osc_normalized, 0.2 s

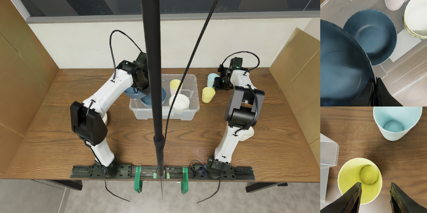R 463 -324 135, 47 17 -87, 8 -98 -15, 33. L 359 73 233, 40 -15 -90, -62 -77 -15, 4. Camera -190 -15 882, 56 3 -83, 2 -100 -2

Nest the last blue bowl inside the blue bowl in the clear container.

[0.014, -0.025, -0.084, 0.003, 0.015, -0.003, 0.18, 0.076, -0.173, -0.049, 0.004, 0.000, -0.018, 1.00]
